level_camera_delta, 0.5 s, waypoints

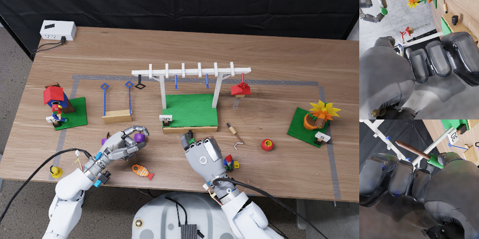R 31 904 358, -13 67 74, 29 73 -61, 12, tips -43 -156 231, -41 -175 232, -20 -146 137, 1 -146 132, 19 -154 122. L -112 950 385, 97 -24 -7, 15 36 92, 30, tips -35 150 232, -34 190 234, -8 146 136, 12 148 130, 31 153 121. Camera 1133, 0 90 43, 100 0 0

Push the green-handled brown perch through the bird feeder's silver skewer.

R500500500500500500488t500500500i500500500 L567519453464475444501m500500500r500500500
